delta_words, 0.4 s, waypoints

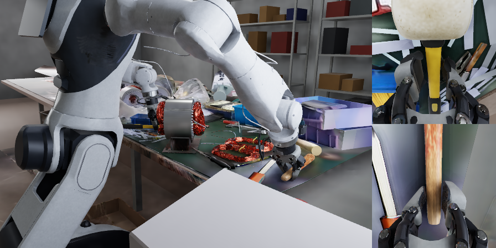R 326 378 914, 33 84 43, 79 0 -62, 27. L -136 374 1460, 20 98 -5, -24 0 -97, 29. Camera 396, 0 24 97, 100 0 0

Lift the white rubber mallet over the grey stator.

R right 1 ccw 1 open 21 L near 1 tipaway 0 close 29
